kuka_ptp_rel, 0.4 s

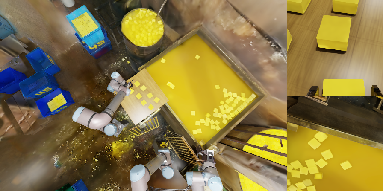R joints 44 -127 110 -94 -69 -40, 375 -409 1071, 49 0 -87, 2 100 1, 88. L joints 102 -77 113 -116 -122 -70, 460 441 754, -4 -54 -84, -100 8 0, 66. Camera 323 160 2077, 13 9 -99, 57 -82 0

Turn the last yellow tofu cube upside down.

L: PTP_REL {A1 -2.74, A2 -13.73, A3 1.43, A4 8.93, A5 7.87, A6 -3.80}
L: GRIP(66.6)
